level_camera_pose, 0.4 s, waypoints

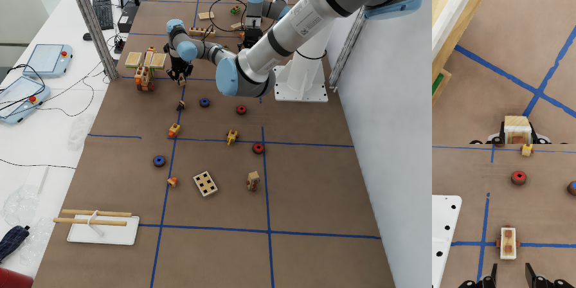R 174 928 1176, -4 88 -47, -100 -3 3, 45. L -180 973 1080, 0 100 -1, 89 1 45, 32. Camera 1007, 0 82 58, 100 0 0
R543732544496588453400497503045 L455743520500600499589501545032

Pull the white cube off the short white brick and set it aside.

R543732544496588453400497503046 L455747520500600499589501545000
